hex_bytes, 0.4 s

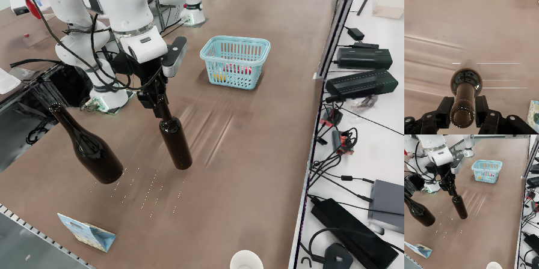R -163 410 470, 0 100 1, -21 1 -98, 29. Camera 742, -8 75 65, 99 11 0

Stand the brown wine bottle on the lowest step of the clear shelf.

7FE80583E8128007F834C
